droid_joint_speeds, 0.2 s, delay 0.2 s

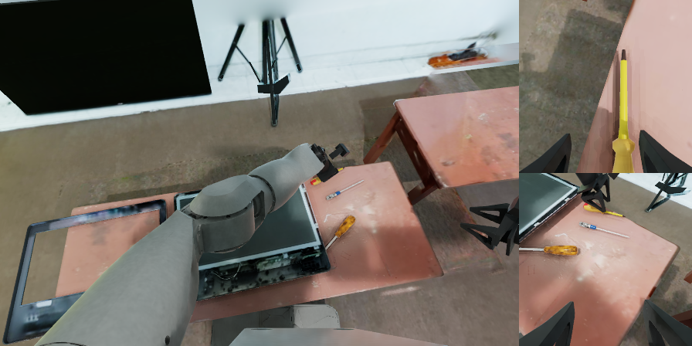R joints -29 -96 82 101 -61 22 23, 374 -486 253, 56 58 -59, 72 -69 0, 55. L joints 49 -5 -87 -28 41 23 20, 642 -196 30, 25 -45 -86, -89 -46 -1, 54. Torso joints -363. Base. Camera 162 62 898, 47 0 -88, 0 -100 0

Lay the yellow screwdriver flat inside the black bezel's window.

[0.00, 0.00, 0.00, 0.00, 0.00, 0.00, 0.00, 0.38, -0.01, -0.07, -0.01, 0.14, -0.01, -0.06, 0.03, 0.40, 0.000, 0.000, 0.000, 0.00]
